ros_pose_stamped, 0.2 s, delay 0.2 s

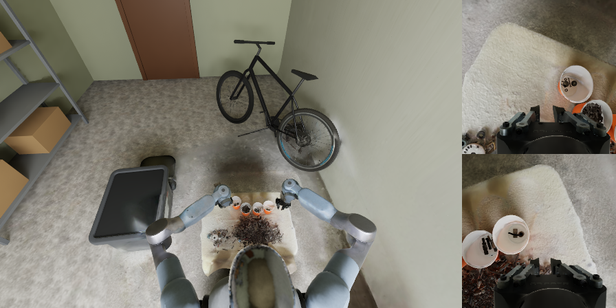R 544 -275 145, 9 1 -100, -33 -94 -4, 18. L 584 68 145, 25 -8 -97, 33 -93 16, 22. Camera -48 61 1356, 67 -3 -74, -5 -100 -1
right_pose: {position: {x: 0.5441, y: -0.2749, z: 0.1449}, orientation: {x: -0.985, y: 0.169, z: -0.042, w: 0.014}}
right_gripper: {position: 0.0178}
left_pose: {position: {x: 0.5841, y: 0.0681, z: 0.1447}, orientation: {x: 0.975, y: 0.178, z: 0.117, w: 0.060}}
left_gripper: {position: 0.0221}

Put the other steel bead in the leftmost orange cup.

right_pose: {position: {x: 0.5440, y: -0.2750, z: 0.1448}, orientation: {x: -0.985, y: 0.169, z: -0.042, w: 0.014}}
right_gripper: {position: 0.0173}
left_pose: {position: {x: 0.5641, y: 0.0849, z: 0.1436}, orientation: {x: 0.976, y: 0.176, z: 0.116, w: 0.063}}
left_gripper: {position: 0.0225}
